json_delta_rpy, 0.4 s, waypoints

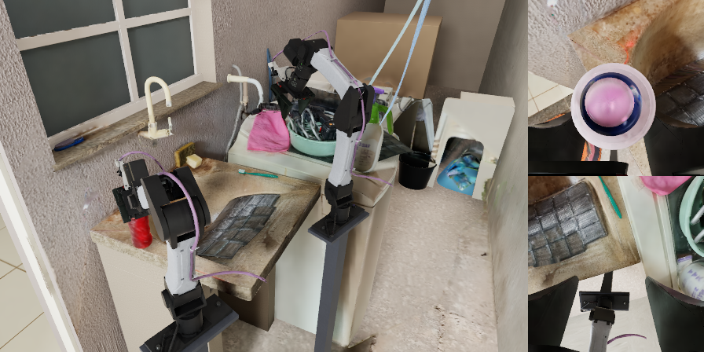R 272 -355 315, 48 0 -88, 0 -100 -1, 87. L 367 233 128, 83 -15 -54, -17 -98 0, 61. Camera -551 606 795, 61 -61 -51, -71 -71 0

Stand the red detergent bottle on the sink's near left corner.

{"right": {"position": {"x": 0.0, "y": 0.0, "z": 0.1}}, "left": {"position": {"x": -41.8, "y": -16.4, "z": 36.2}, "rotation": {"roll": -0.1, "pitch": -0.2, "yaw": -5.5}, "grip": 0.50}}
